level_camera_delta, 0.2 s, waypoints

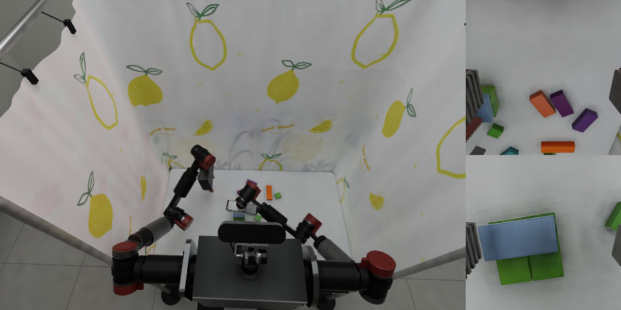R 24 1248 492, 4 97 25, 98 1 -19, 70. L -131 1162 608, 12 99 0, 2 0 100, 70. Camera 1337, -2 83 56, 100 2 0

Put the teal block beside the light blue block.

R500500500500500500499 L500500500500500500499
